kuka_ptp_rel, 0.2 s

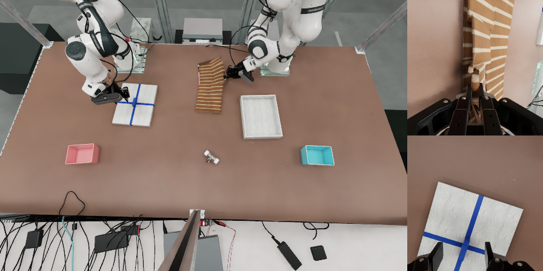R joints 50 -18 -35 -147 -14 132 12, 410 -419 203, 1 0 -100, 24 -97 0, 55. L joints -69 1 7 -166 -146 145 80, 136 165 58, 1 -71 -70, 1 -70 71, 12. Camera 872 33 1034, -31 -1 -95, -2 100 0

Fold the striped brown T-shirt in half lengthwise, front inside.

L: PTP_REL {A1 -0.09, A2 -0.10, A3 -0.10, A4 0.18, A5 0.22, A6 0.45, A7 -0.25}
L: GRIP(32.0)
